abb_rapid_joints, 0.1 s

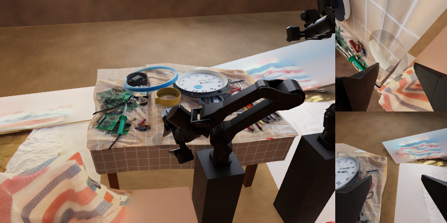R joints 0 69 75 -43 1 0, 353 -231 309, 80 -1 -60, -1 -100 1, 86. L joints 71 45 5 -13 19 134, 117 402 15, 49 44 -75, -76 -20 -61, 61. Camera -580 542 677, 80 -16 -58, -20 -98 0
T_ROB_R: MoveAbsJ [0.0,69.0,75.0,-43.2,0.8,0.0], vmax, fine, tool0;
T_ROB_R: g_MoveTo 86.0;
T_ROB_L: MoveAbsJ [71.0,44.6,5.1,-13.0,18.5,134.0], vmax, fine, tool0;
T_ROB_L: g_MoveTo 60.6;

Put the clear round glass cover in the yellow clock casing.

T_ROB_L: MoveAbsJ [70.3,49.1,3.1,-5.4,18.6,133.7], vmax, fine, tool0;
T_ROB_L: g_MoveTo 60.5;
